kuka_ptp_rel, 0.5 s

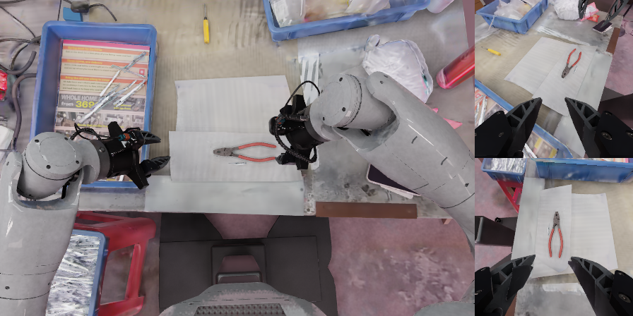R joints -60 -41 42 -114 -7 46 71, 329 -97 155, 0 37 -93, 100 -1 0, 61. L joints 108 -56 -95 -119 16 36 -71, 321 169 141, 29 -54 -79, -88 -47 0, 40. Camera 147 1 866, 21 0 -98, -2 -100 0

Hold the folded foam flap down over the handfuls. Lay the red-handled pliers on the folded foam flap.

END
